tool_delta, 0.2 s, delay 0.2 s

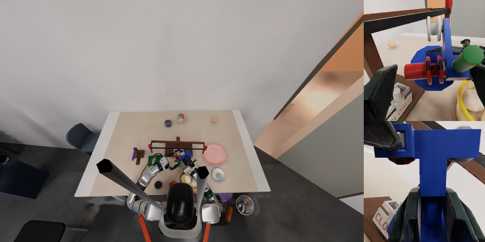R 10 900 407, -58 -26 77, 72 -61 34, 20. L -36 875 379, 86 1 50, 50 9 -86, 73. Camera 1077, 0 78 63, 100 0 0

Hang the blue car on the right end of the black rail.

R487500499504494485480 L497499459500497501501
